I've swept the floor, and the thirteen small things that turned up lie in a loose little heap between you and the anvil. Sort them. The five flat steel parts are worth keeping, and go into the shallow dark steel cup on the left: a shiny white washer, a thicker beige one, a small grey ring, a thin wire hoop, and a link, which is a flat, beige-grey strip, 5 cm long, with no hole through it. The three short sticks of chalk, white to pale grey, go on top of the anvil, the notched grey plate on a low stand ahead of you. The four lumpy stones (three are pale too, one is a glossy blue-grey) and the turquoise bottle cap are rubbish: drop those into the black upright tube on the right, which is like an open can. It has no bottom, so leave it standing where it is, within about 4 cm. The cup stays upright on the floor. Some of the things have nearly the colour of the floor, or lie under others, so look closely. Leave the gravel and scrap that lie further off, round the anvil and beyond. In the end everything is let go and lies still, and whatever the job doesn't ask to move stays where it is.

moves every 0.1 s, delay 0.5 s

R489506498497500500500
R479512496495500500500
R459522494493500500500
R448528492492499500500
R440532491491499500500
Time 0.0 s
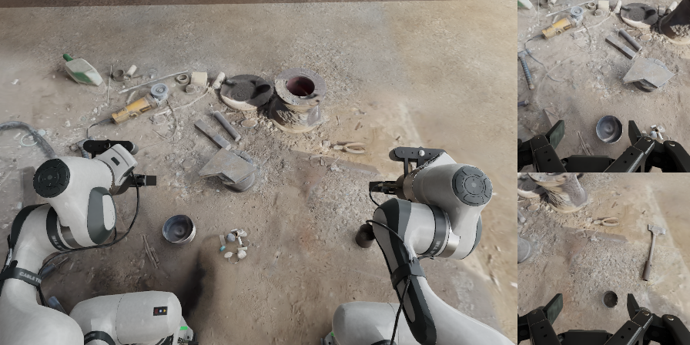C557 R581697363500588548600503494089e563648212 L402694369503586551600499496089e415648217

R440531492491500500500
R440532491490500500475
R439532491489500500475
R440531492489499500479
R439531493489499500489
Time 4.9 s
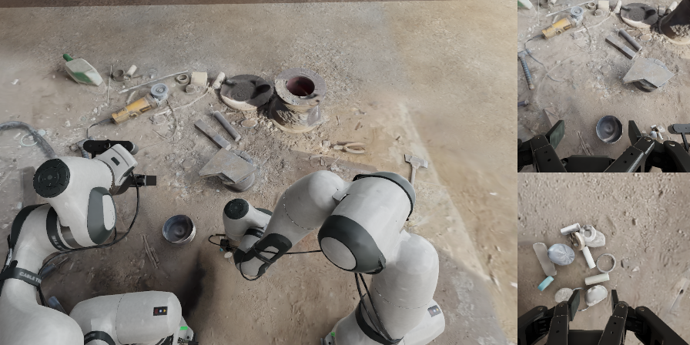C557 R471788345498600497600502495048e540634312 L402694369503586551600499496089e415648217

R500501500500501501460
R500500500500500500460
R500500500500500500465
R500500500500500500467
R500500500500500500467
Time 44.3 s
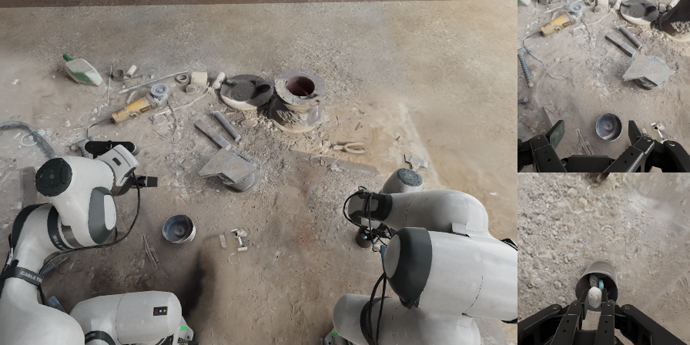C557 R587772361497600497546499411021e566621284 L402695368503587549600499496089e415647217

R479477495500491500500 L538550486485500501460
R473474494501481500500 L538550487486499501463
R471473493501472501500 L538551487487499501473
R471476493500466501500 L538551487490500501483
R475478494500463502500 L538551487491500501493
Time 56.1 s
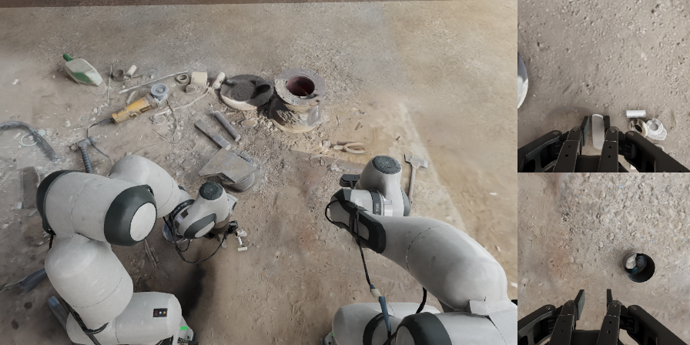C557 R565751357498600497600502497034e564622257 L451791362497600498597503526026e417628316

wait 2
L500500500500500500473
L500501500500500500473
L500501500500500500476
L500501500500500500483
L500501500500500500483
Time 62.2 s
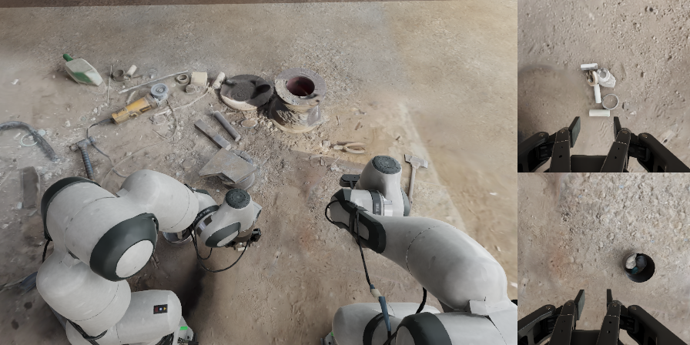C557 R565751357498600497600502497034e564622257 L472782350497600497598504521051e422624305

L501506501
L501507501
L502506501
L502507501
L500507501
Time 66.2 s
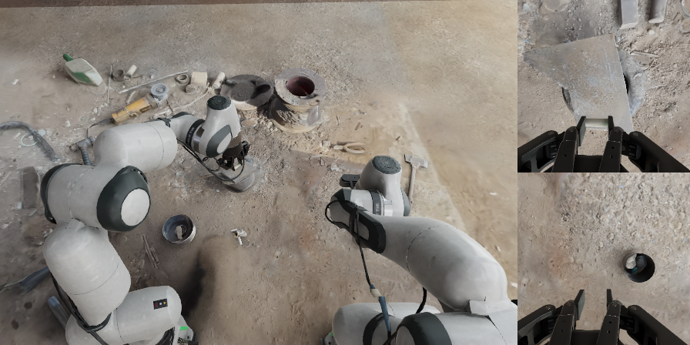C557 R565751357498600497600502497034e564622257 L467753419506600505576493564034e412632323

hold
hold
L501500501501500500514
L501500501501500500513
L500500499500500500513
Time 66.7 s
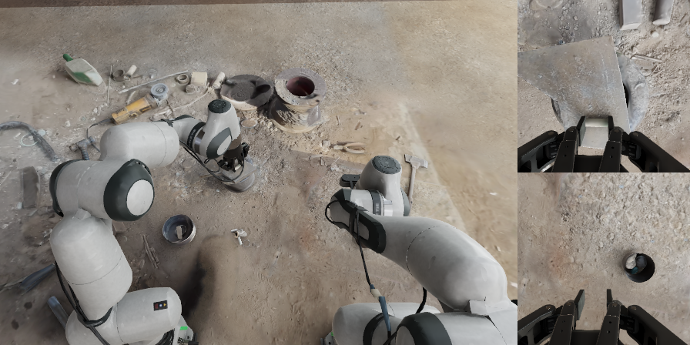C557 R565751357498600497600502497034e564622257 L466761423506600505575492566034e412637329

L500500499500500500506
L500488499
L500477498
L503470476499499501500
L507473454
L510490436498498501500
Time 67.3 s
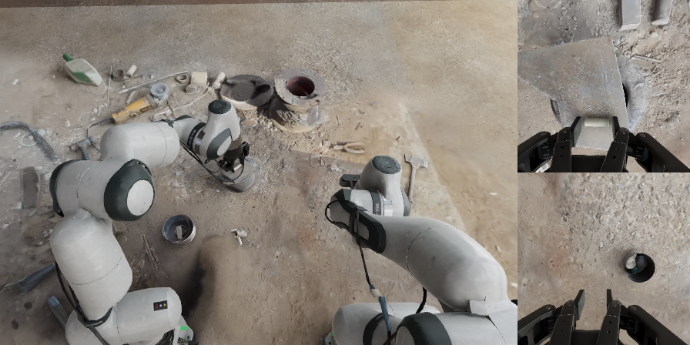C557 R565751357498600497600502497034e564622257 L466761423506600505575492566047e412636328

L508502434499496501500
L508518437498495501492
L509524439499496502492
L510530443498496502495
L509534446499495502500
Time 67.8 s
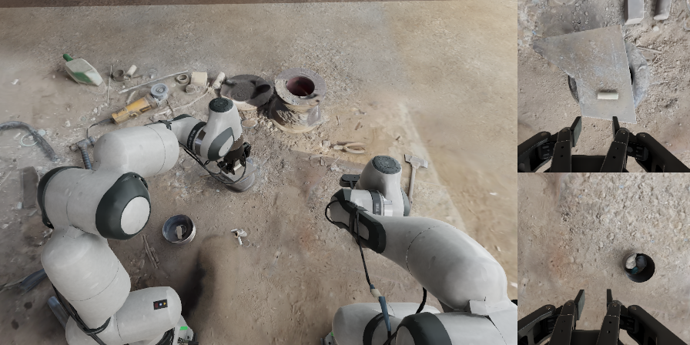C557 R565751357498600497600502497034e564622257 L468751411505600504574494567047e415629317

L508538449499495502500
L508539451499496502500
L508536461498496501500
L505533471498496501500
L502523484
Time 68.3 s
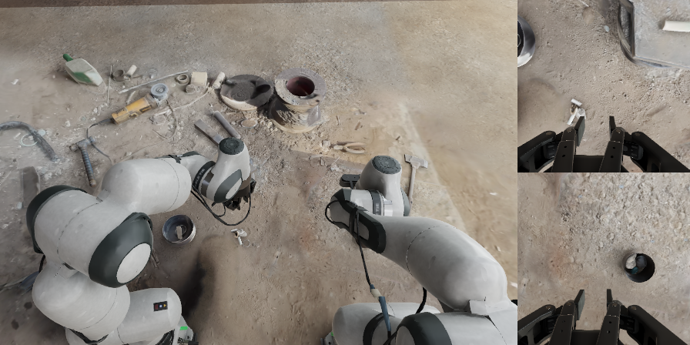C557 R565751357498600497600502497034e564622257 L473761379501600501568499573038e421623301

L503516489500499501500
L502506497
L501503499
hold
hold
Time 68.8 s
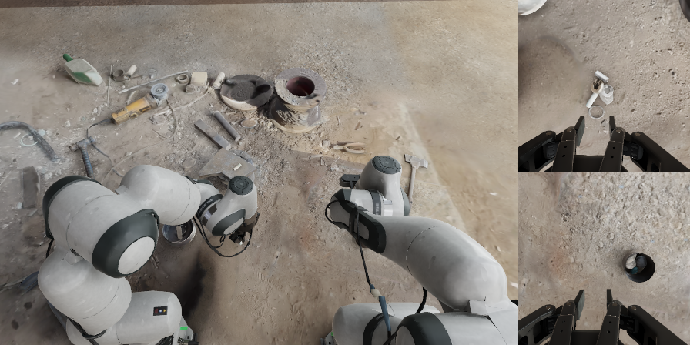C557 R565751357498600497600502497034e564622257 L475778358498600497563503578038e422624306

hold
hold
hold
hold
hold
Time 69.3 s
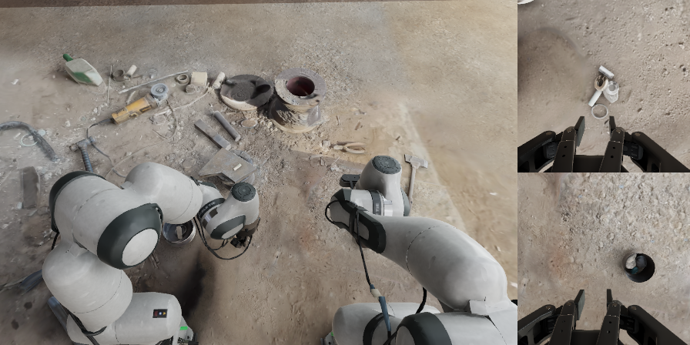C557 R565751357498600497600502497034e564622257 L476782356497600498562504579038e423626309

hold
L500503500500498500500
L499506501500496500500
L500506500500496500500
L500506501500496500500
L500505501501496500500
L500506501501497500500
L499506500500498500500
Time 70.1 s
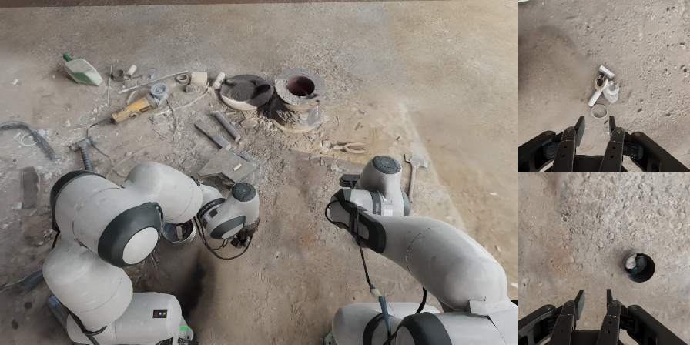C557 R565751357498600497600502497034e564622257 L476783356497600497560504580038e423626310

L499506500500498500500
L500505501
L501506500
L501507500
L500506501
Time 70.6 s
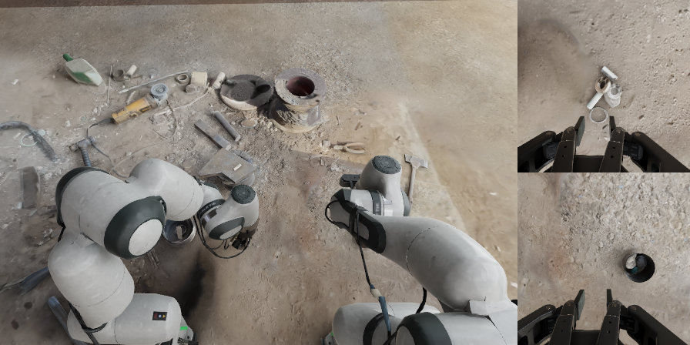C557 R565751357498600497600502497034e564622257 L476786356497600498555504584038e423628314

L500505501
L500503501
L501503500
L501503500
L500503500
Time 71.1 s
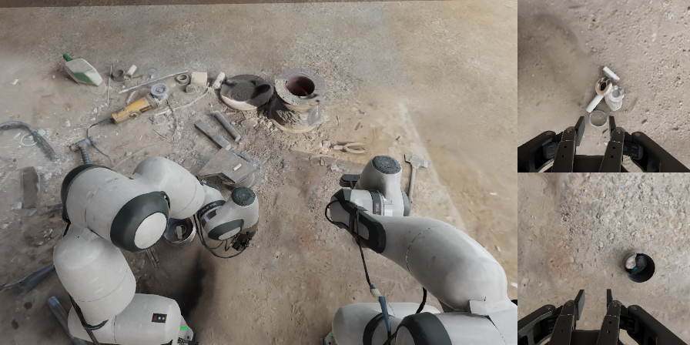C557 R565751357498600497600502497034e564622257 L476789356497600498554504584038e424630317

L500502500
L500502500
hold
L501501501
L501502500
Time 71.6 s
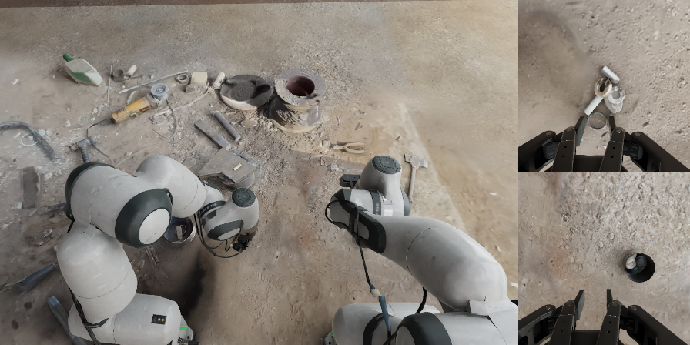C557 R565751357498600497600502497034e564622257 L475791356497600498554504584038e425631319

L500502500
L500503500
L500500500
hold
hold
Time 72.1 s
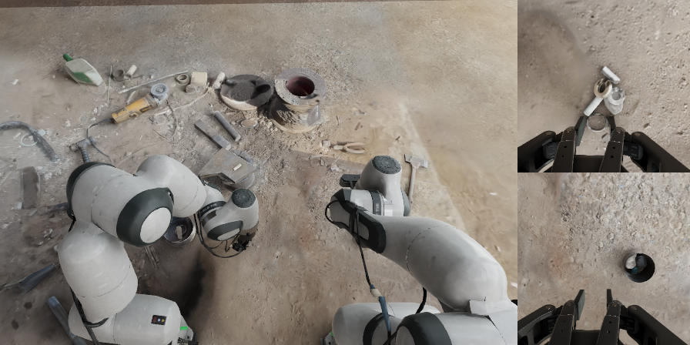C557 R565751357498600497600502497034e564622257 L475792356497600498554503584038e425631319

hold
L500499500500500500461
L500499500500500500461
L500499499500500500464
L499499499500500500469
L499499499500500500469
L499499499500500500469
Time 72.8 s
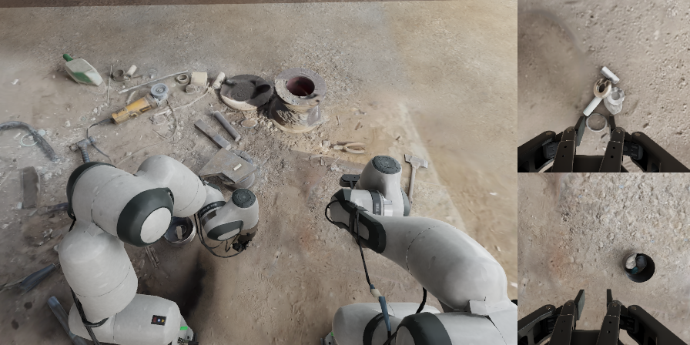C557 R565751357498600497600502497034e564622257 L476792356497600498553503584037e425631319

hold
hold
L500492501
L501484501
L498468501
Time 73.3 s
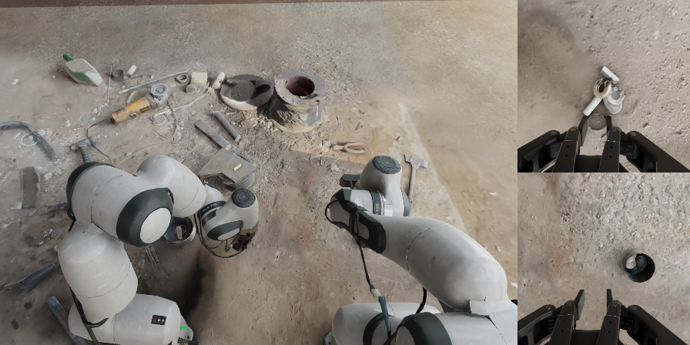C557 R565751357498600497600502497034e564622257 L476792356497600498553503584030e425631319

L497459500
L479454503
L465455505
L448471509
L443485510
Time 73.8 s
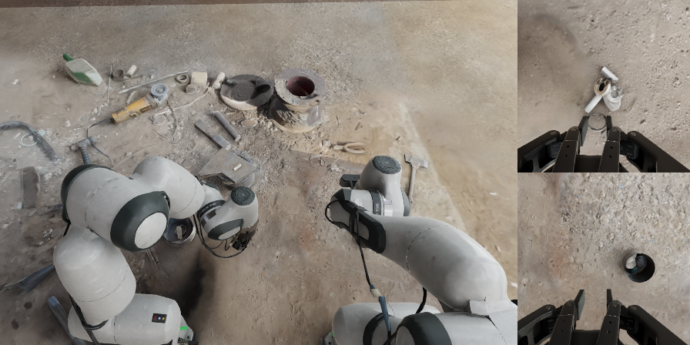C557 R565751357498600497600502497034e564622257 L476787356498600498553503584030e424629314

L439498512
L438498514
L440497514
L440498513
L443511513
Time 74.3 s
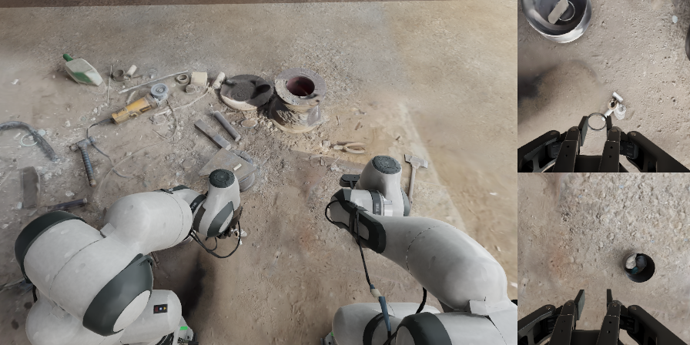C557 R565751357498600497600502497034e564622257 L459768359497600498553503585030e424620285

L448522512
L469535508
L485538507
L499529505
L499519504
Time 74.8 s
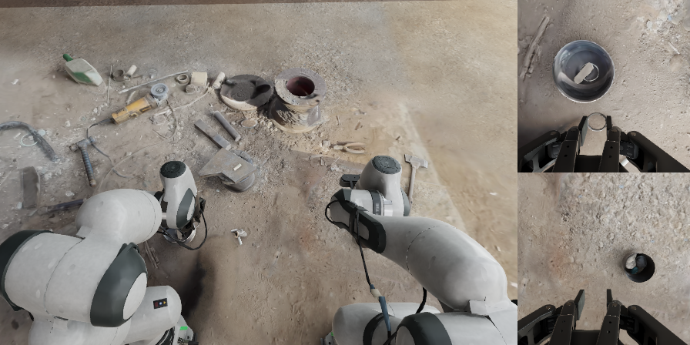C557 R565751357498600497600502497034e564622257 L430767365497600498553503585030e421620282

L498506503
L500501502
hold
hold
hold
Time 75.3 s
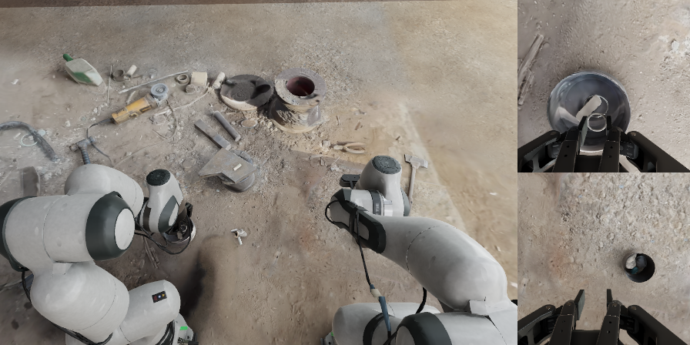C557 R565751357498600497600502497034e564622257 L415783368498600498554503584030e410623303

hold
hold
L500500500500499500514
L500500500500499500513
L500500500500500500513
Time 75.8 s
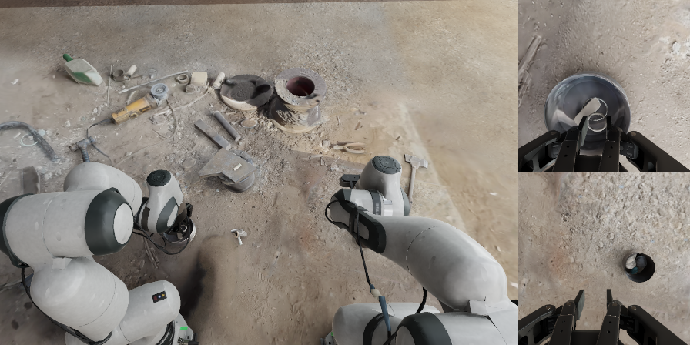C557 R565751357498600497600502497034e564622257 L415784369497600498553503584030e409623305

L500501500500500500506
L500490500
L500479500
L515465495499506501500
L531460491499511501500
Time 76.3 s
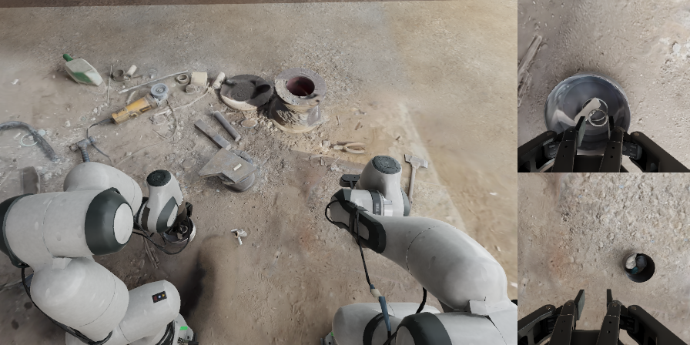C557 R565751357498600497600502497034e564622257 L415784369497600498553503585040e409623304

L553476487499515499483
L559494486499518499483
L562508486499520499487
L562507489499521499500
L559509489499522499500
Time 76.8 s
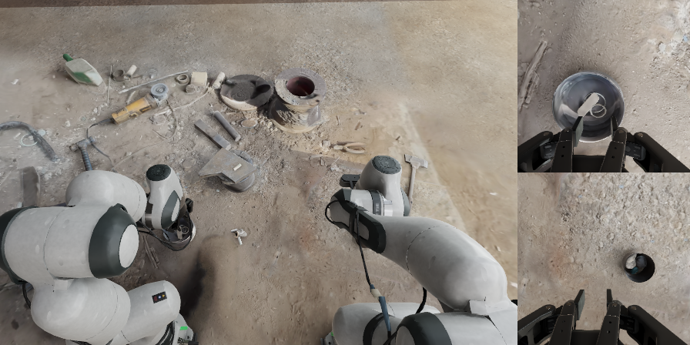C557 R565751357498600497600502497034e564622257 L418774369496600498558504581043e414621296

L557512489499522499500
L545519492499519499500
L534522495499517500500
L519519498500513500500
L512514500500508500500
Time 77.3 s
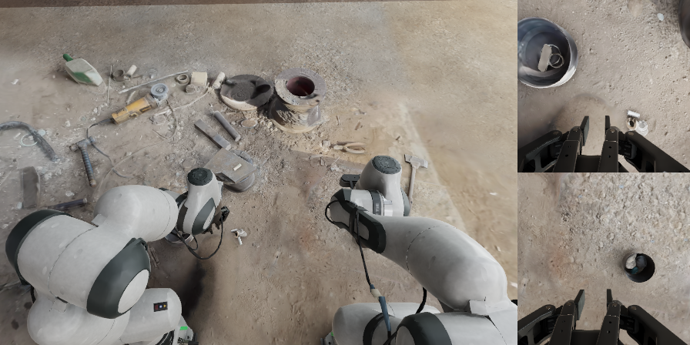C557 R565751357498600497600502497034e564622257 L450772362497600498584504554026e422621290

L502505500500504501500
hold
hold
hold
hold
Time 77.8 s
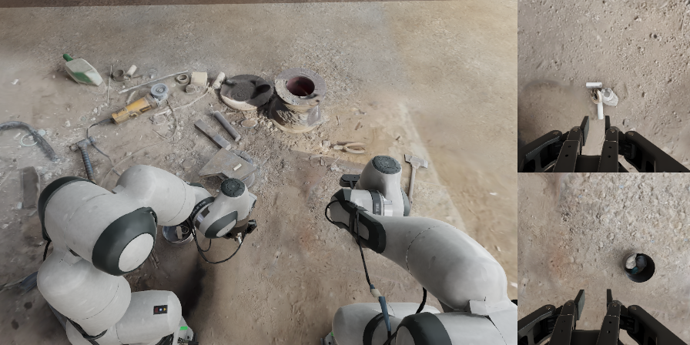C557 R565751357498600497600502497034e564622257 L469781358497600497597503525026e421624306

L499503500
L500506500
L500506500
L502507500
L500506500
L501506499
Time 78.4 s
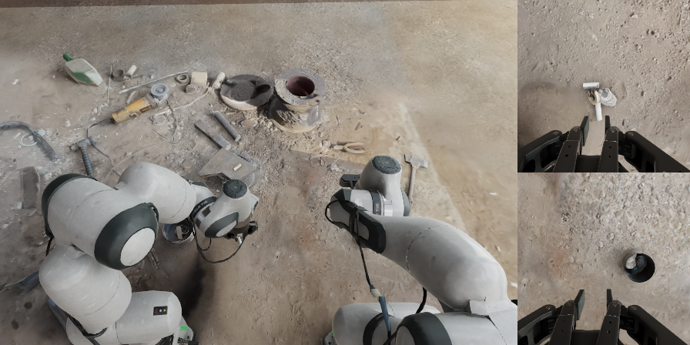C557 R565751357498600497600502497034e564622257 L469782358497600497597504523026e421625309

L501506500
L501507501
L502507500
L502507500
L501506500
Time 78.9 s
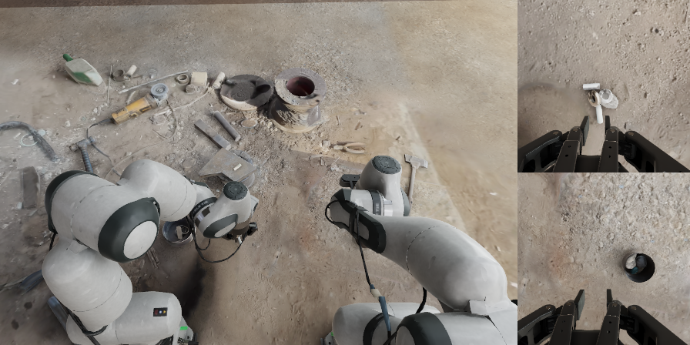C557 R565751357498600497600502497034e564622257 L469785358496600497597504523026e421627312

L501505500
L501505500
L501504501
L501504500
L502504500
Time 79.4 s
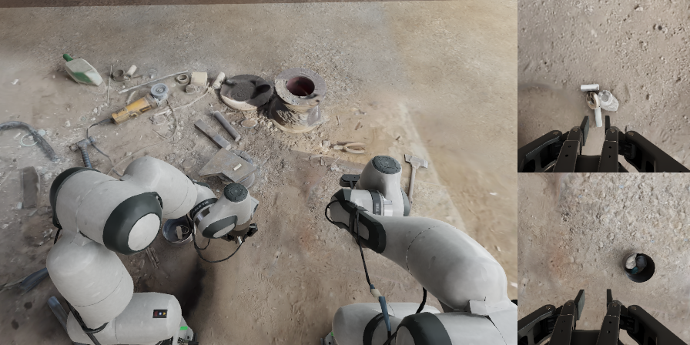C557 R565751357498600497600502497034e564622257 L469788358496600497597504523026e421628315

L501504500
L501505500
L501504500
L501503500
L501503500
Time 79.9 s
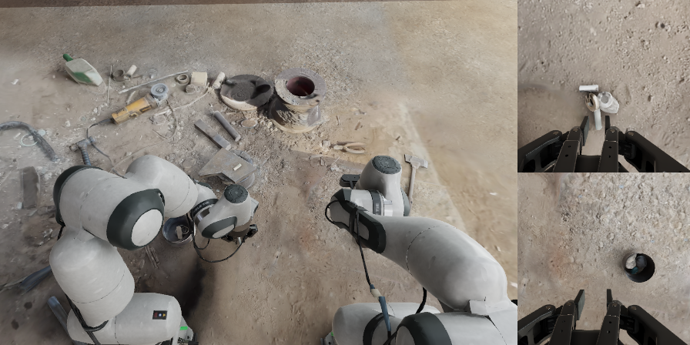C557 R565751357498600497600502497034e564622257 L469789358496600497597504523026e421629317

L501503499
L502503500
L501502500
L501502500
L501503499
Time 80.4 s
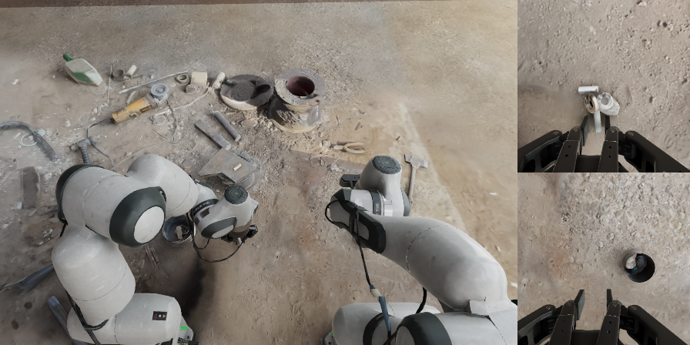C557 R565751357498600497600502497034e564622257 L469791358496600497597504523026e422630318

L501503500
L500500500
hold
hold
hold
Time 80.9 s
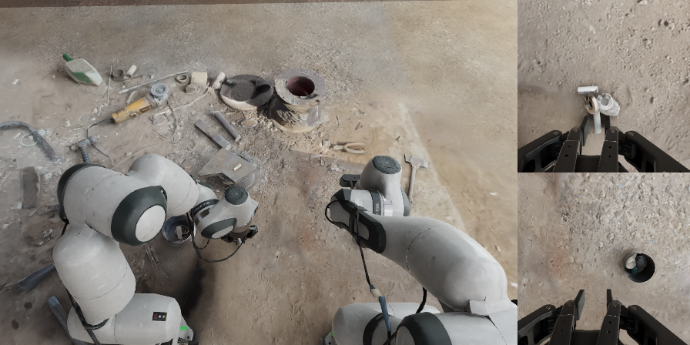C557 R565751357498600497600502497034e564622257 L469792358496600498597504523026e422630319

L501499499500500500473
L500499500500500500473
L500499500500500500476
L499499500500500500487
L500499500500500500492
L500499500500500500492
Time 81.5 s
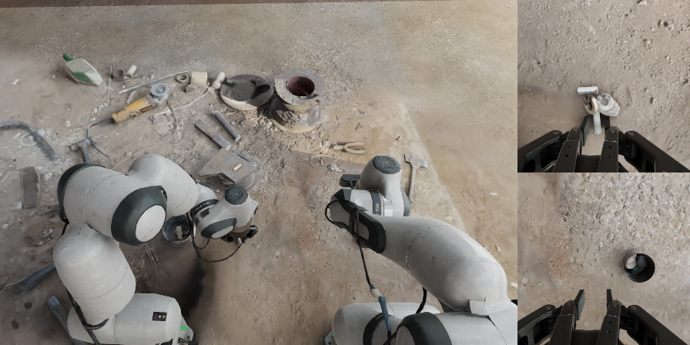C557 R565751357498600497600502497034e564622257 L469791358496600498597504523025e422630319

L500499500500500500492
L499491500
L499483500
L498467504501503501492
L499458507501506500492
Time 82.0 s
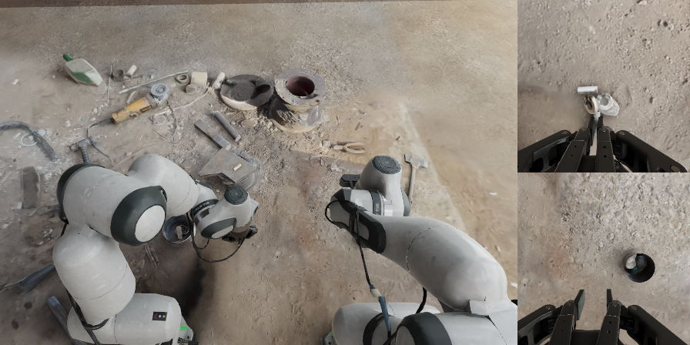C557 R565751357498600497600502497034e564622257 L469791358497600497597504523008e422630318

L497452523500511500492
L494452535500516499492
L493458550500519498492
L492465554501521498492
L491471557501523498492
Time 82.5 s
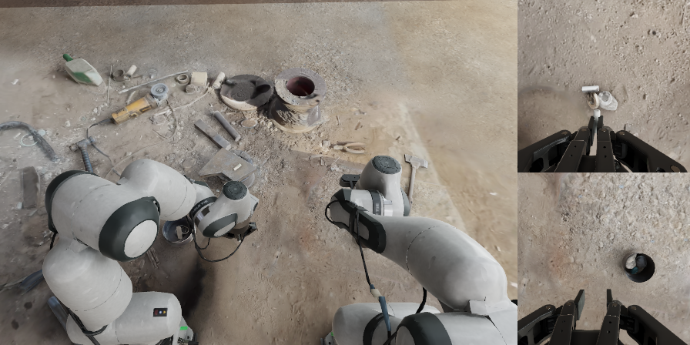C557 R565751357498600497600502497034e564622257 L469782359496600499598504520008e421626310

L492473559501525498492
L492480562501525499492
L491485564501525499492
L492495561501523499492
L491500558501522498492
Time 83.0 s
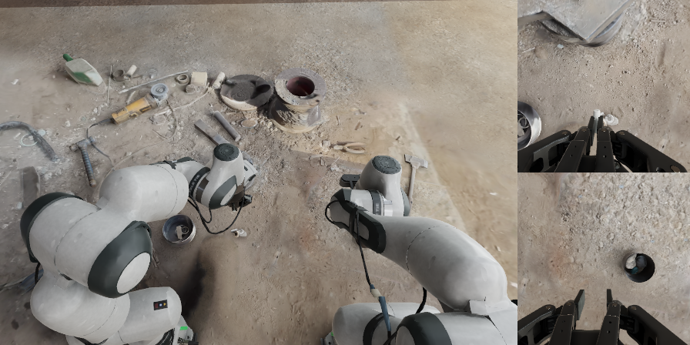C557 R565751357498600497600502497034e564622257 L465759381498600503599502486008e420622298

L494507548501520499492
L494511542501518499492
L496518527501512500492
L498523515500507500492
L500519505500504500492
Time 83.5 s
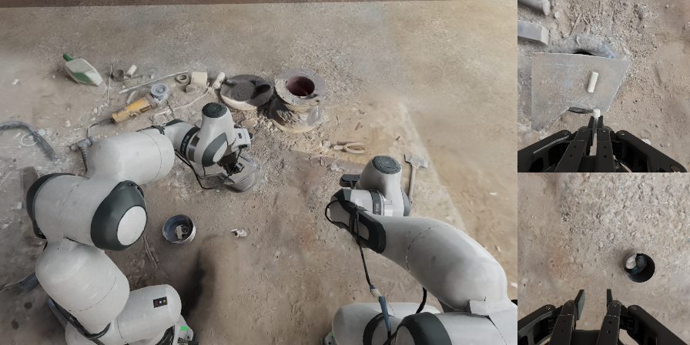C557 R565751357498600497600502497034e564622257 L461751413503600505582500443008e413628315

L501513504
L499505503
L500503502
L500502502
L499501502
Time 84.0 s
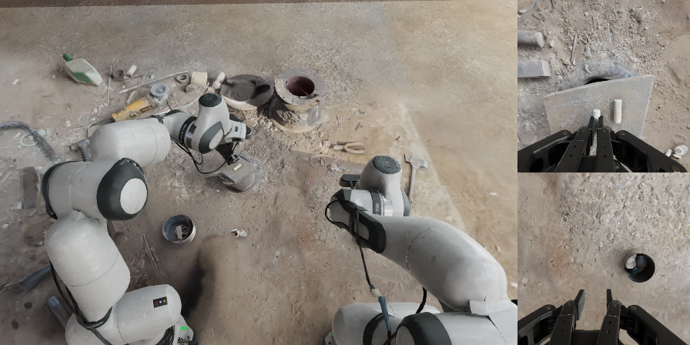C557 R565751357498600497600502497034e564622257 L458759427506600505566499425008e408636329

hold
hold
hold
hold
hold
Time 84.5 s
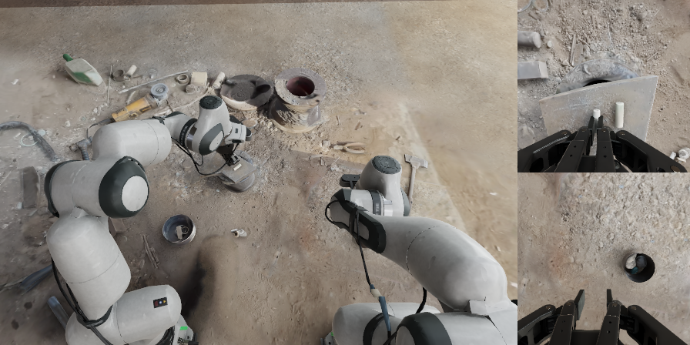C557 R565751357498600497600502497034e564622257 L458761428506600505566500425008e408638331

L500500500500500500514
L500500500500500500513
L500500500500500500512
hold
L500490500
L500480499
L504471478500502501500
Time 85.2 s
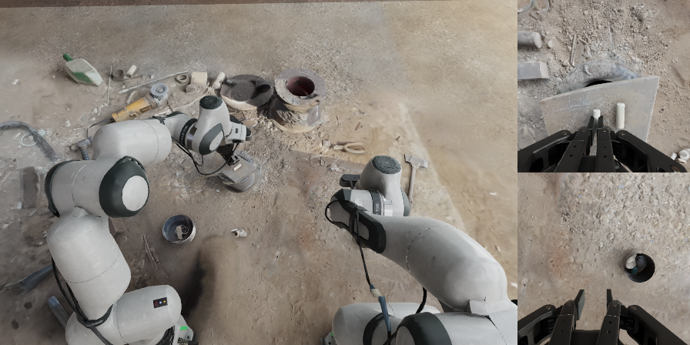C557 R565751357498600497600502497034e564622257 L458761428506600505566500425012e408638331

L507471459499504501500
L510487441498505501500
L509501438498507501500
L510519439498508501509
L510524442499509502509
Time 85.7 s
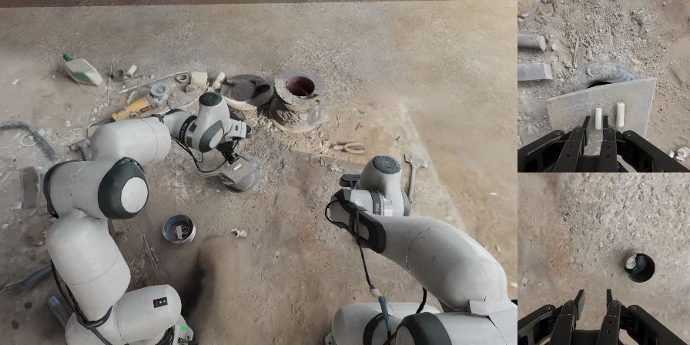C557 R565751357498600497600502497034e564622257 L459756428506600506566500425021e409636328

L509531447499509502507
L508535450499509502500
L507539454498509502500
L507539457499509502500
L507535467499508502500
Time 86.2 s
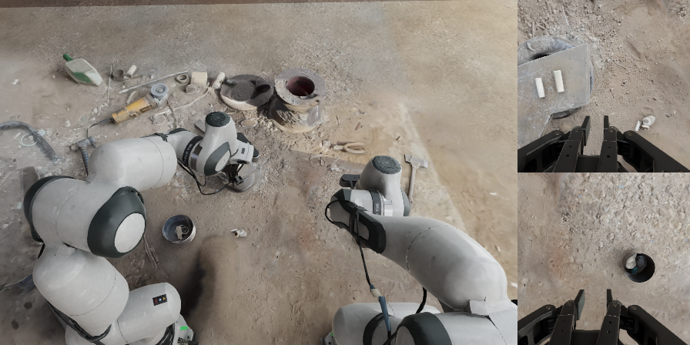C557 R565751357498600497600502497034e564622257 L464755399503600502556500417027e415625310

L504531474499507502500
L501521486499505501500
L501515491500503501500
L499506496
L500502498
